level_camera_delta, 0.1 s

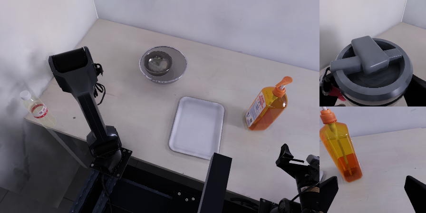R 439 680 241, 29 34 90, 93 13 -35, 100. L -335 747 648, -36 40 84, 92 0 39, 79. Camera 851, 0 85 52, 100 0 0

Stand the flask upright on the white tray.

L498476501500499500459
